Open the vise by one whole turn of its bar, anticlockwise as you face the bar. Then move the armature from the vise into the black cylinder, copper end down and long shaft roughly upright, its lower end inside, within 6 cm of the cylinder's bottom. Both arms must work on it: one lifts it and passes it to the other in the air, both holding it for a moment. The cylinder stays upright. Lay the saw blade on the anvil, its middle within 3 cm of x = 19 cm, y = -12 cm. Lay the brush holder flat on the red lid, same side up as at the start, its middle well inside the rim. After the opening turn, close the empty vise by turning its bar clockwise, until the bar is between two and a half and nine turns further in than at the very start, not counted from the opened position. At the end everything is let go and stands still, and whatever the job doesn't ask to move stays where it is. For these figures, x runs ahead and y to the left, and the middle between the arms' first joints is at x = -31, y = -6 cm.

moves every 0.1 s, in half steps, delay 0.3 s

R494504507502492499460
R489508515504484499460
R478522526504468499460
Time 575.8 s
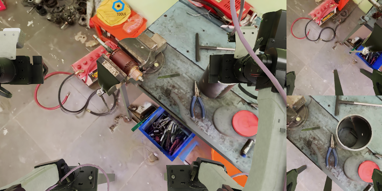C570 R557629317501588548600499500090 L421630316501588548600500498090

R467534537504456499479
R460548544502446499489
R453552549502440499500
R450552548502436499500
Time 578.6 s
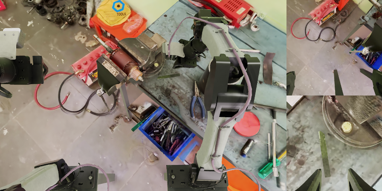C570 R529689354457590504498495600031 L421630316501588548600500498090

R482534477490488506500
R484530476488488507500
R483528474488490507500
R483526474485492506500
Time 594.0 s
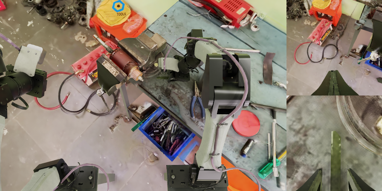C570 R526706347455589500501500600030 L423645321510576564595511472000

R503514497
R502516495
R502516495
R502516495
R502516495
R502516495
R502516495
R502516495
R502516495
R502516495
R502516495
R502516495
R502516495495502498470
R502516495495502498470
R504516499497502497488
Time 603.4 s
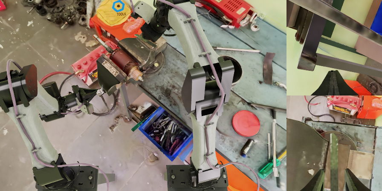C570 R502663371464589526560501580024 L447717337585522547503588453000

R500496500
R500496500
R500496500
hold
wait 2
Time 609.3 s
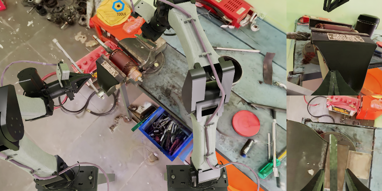C570 R502662371464589527560500580024 L448676336588509547548474416000

L467570537455480486500
L473576530456480487500
L479580523454480488500
L488582513455480490500
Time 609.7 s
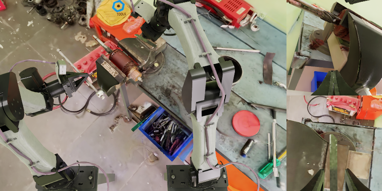C570 R502662371464589527560500580024 L444687340586512550548449429000

L494582507457480494500
L506578498459482495500
L513574490462482496500
L528568478462484498500
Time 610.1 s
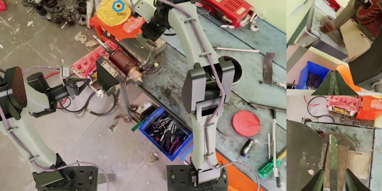C570 R502662371464589527560500580024 L444701340584518551547429448000

L537564470462484498500
L535550473470486499500
L537542470470484501500
L541532468473482502500
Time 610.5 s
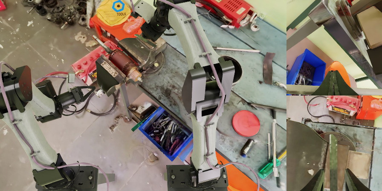C570 R502662371464589527560500580024 L448712335582526551547418468000

L543526468475484503500
L535520475482486503500
L522512485490494502500
L513506490496500501500
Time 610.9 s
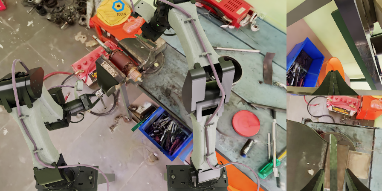C570 R502662371464589527560500580024 L455718328579535551548414485000

L501498504504502500500
L496496510507502501500
L493494514510502503500
L489494515510502503500
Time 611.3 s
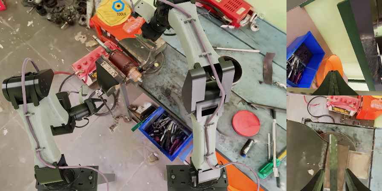C570 R502662371464589527560500580024 L457720325577538551549413491000

L488492518512502502500
L486490523512502502500
L485490521512502502500
L489490520510500503500
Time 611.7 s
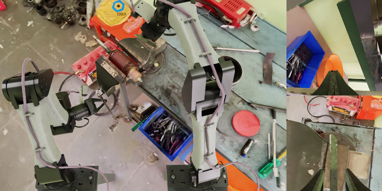C570 R502662371464589527560500580024 L457720326578537550548413490000

L488488518510500503500
L491488516510498503500
L491488516510498504500
L492486518512500504500
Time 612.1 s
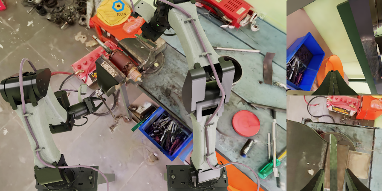C570 R502662371464589527560500580024 L456720327578537550548413489000

L492486518512500504500
L492486518512498504500
L491488516510498503500
L494488513508500503500
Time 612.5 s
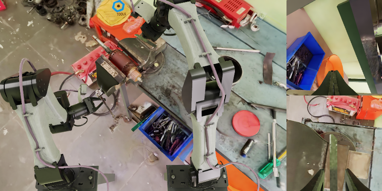C570 R502662371464589527560500580024 L456721327578537550548413489000

L494490511507500501500
L497490510
L500494504
L501494502
